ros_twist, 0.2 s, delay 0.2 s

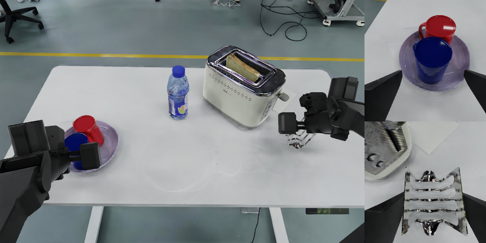R 424 -352 90, 56 0 -83, 0 -100 0, 66. L 290 319 125, 68 13 -72, 18 -98 0, 86. Camera -25 28 669, 62 -1 -78, 0 -100 2

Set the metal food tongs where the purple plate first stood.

right_twist: {linear: {x: -0.089, y: 0.251, z: 0.011}, angular: {x: 0.00, y: 0.01, z: 0.48}}
right_gripper: {position: 0.059}
left_twist: {linear: {x: -0.019, y: -0.001, z: 0.019}, angular: {x: 0.00, y: 0.00, z: 0.00}}
left_gripper: {position: 0.086}
